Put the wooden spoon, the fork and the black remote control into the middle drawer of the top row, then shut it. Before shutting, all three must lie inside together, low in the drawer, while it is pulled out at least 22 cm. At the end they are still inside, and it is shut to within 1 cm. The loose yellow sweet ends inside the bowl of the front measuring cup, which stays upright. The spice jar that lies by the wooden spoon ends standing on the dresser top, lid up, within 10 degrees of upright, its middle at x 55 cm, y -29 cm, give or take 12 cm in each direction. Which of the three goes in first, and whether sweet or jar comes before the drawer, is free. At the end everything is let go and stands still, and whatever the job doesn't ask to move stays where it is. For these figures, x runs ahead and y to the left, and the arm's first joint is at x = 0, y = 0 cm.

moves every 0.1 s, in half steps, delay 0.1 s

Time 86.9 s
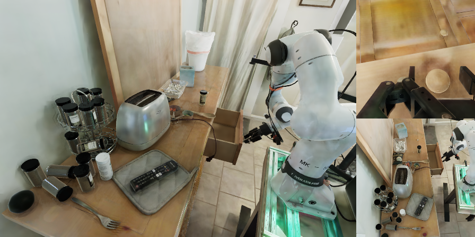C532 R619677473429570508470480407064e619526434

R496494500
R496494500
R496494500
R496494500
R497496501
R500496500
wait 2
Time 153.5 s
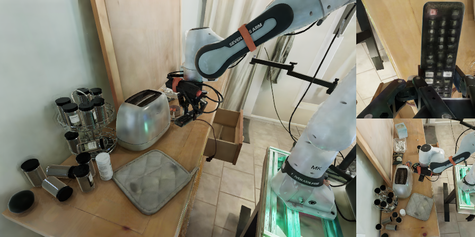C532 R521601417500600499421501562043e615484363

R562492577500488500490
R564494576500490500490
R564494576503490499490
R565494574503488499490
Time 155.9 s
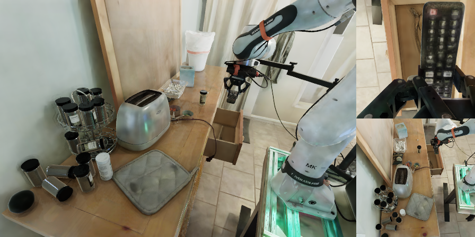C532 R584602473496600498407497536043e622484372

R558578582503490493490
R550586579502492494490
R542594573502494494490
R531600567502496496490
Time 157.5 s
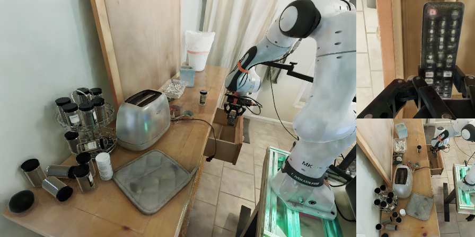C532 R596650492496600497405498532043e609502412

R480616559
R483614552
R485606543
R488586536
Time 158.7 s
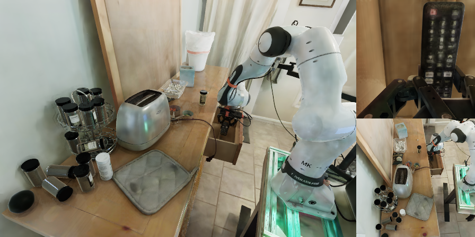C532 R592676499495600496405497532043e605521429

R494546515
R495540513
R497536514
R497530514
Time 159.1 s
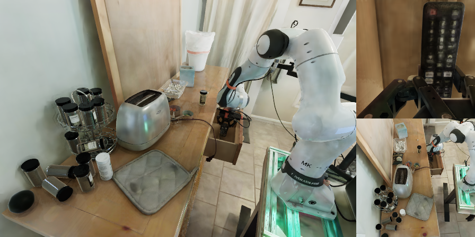C532 R591678500495600496405497532043e605523430

R499526513
R497524512
R498524510
R498524510
R498524510
R498524510
R498524510
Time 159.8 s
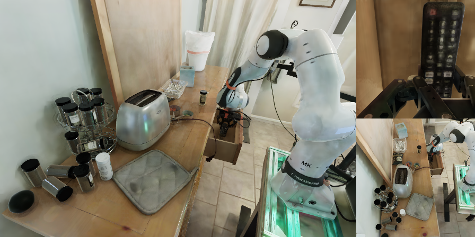C532 R591679500495600497405497532043e605524431

R499524508
R500520506
R500512504
R500504504
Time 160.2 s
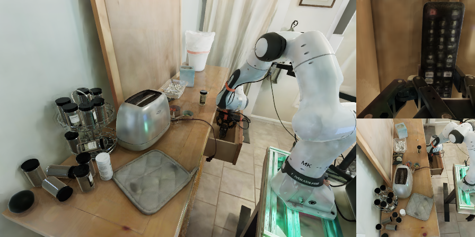C532 R591682501496600498405497532043e604526432

hold
hold
hold
hold
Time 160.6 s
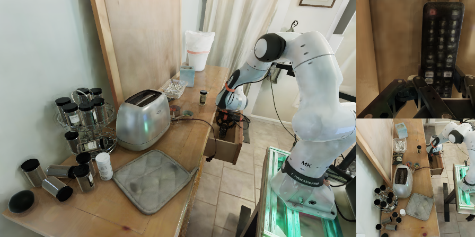C532 R591682501496600498405497531043e604526432

R501500498498498499516
R501500498498498499516
R501500498498498499516
R501500498498500499510
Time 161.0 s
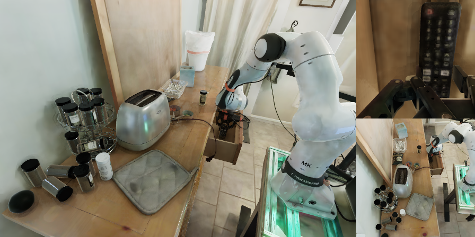C532 R591682501496600498405496531052e604526432

hold
R502500496
R502500496
R502500496
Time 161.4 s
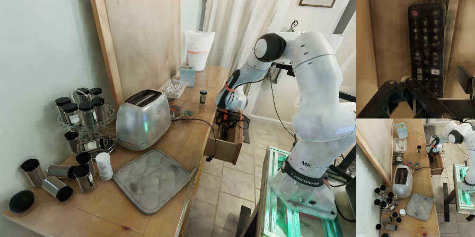C532 R591681502496600498405496531058e604526432

R502500496
R502500496
R502500496
R502500496
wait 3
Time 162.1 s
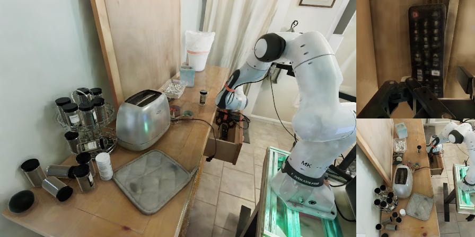C532 R591682501496600497405497531058e604526432

hold
R502474494
R503450488
R506404474
R509362461502502501500
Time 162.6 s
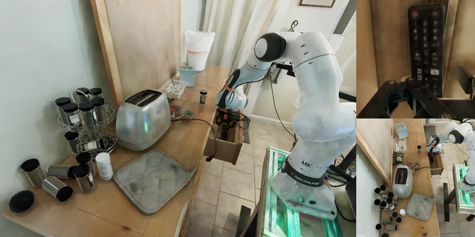C532 R591679502496600497405497530058e605523430

R517330442504502502500
R515360441
R518358430504500502500
R530360421505500504460
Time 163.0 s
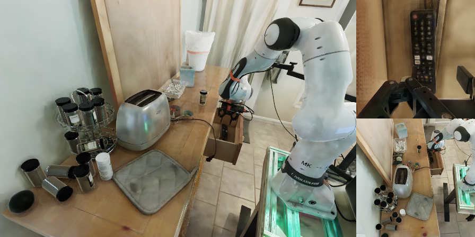C532 R592662500494600499405495530058e608512422

R542352418507500509460
R537384429506500507460
R553396433507500514460
R564410437509500521463
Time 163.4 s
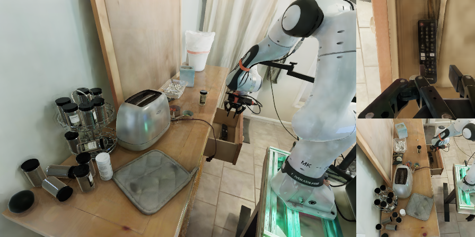C532 R596645494492600502405492531033e613499410

R576434440508498527472
R586452442510498530481
R585466444511498531490
R579492448512498529500
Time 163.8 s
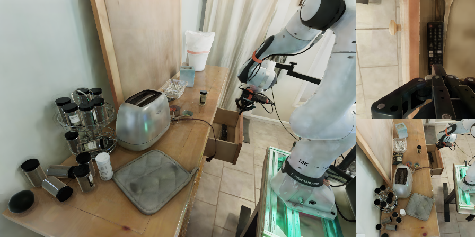C532 R608637489481598505407480531001e620493401

R572514451512498529500
R566530455511498526500
R554550463511498526500
R544570472512500524500
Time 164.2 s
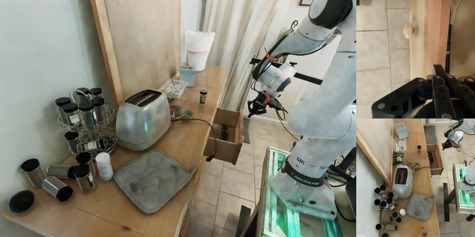C532 R622639482466593510411465529001e626493400

R536584480512500524500
R519598490510500523500
R508604501510500523500
R500606511510500523500
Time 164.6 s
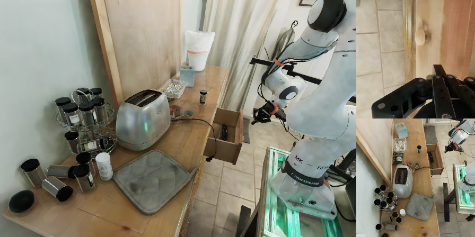C532 R626651478455588513416453528001e632498408

R477596521511500520500
R459586527510502517500
R447560530508502512500
R440536532506502507500
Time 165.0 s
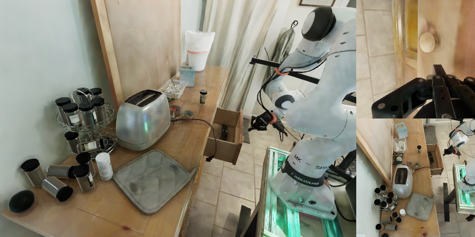C532 R622663479446583515421444526001e637506417

R445518529506502502500
R453506524505504498500
R455504521505504498500
R453506520504504500500
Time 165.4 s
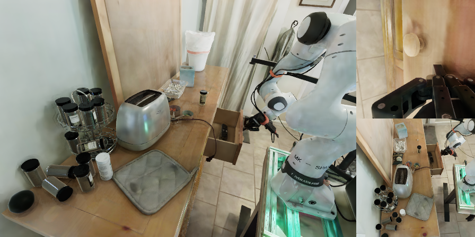C532 R614665483443581515423441525001e636510421

R429506525505504504500
R412506531508504507500
R397506536507504509500
R392506538509502510500
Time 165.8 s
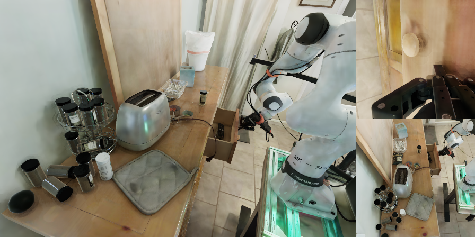C532 R606665486441579517425438525001e635511422

R390506537508502512500
R393506536508502512500
R395506535508502512500
R395508535508504512500
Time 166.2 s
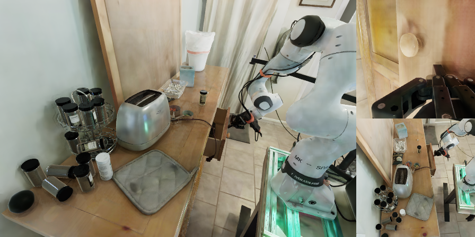C532 R591665490435574518430433523001e632514425

R395508535508504512500
R395506535507504514500
R398506534507502514500
R405506533506502511500
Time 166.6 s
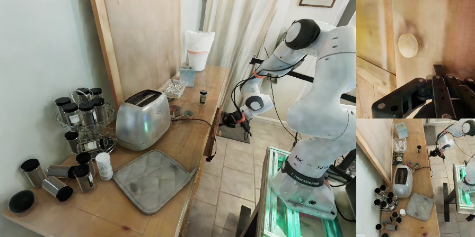C532 R576665495430568521435427521001e629518429

R425506526505502509500
R440506521504504506500
R450506517505504504500
R457506515504504502500
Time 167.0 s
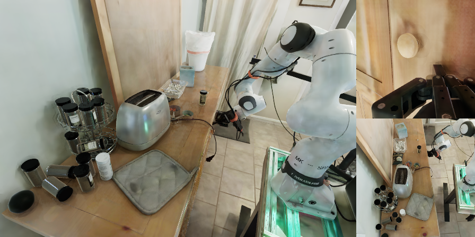C532 R567665498427565521438424520001e627521431

R461506512
R469506511
R470506510
R473506508
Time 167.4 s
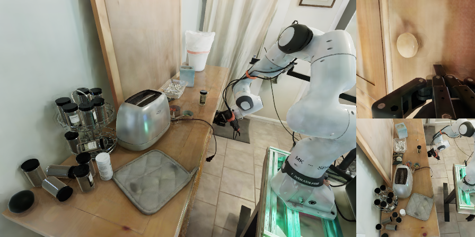C532 R563665500426564521439423519001e626522432

R473506508
R478508506
R476508505501506498500
R476508505500506496500
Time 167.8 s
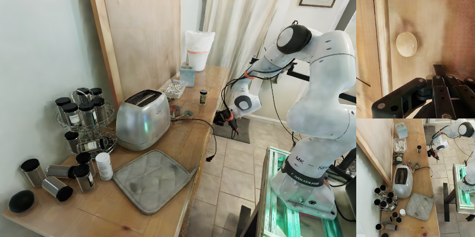C532 R561664501426563521439423519001e625523432

R476510505500506496500
R479510504500506496500
R484510502500506496500
R487510501500506496500
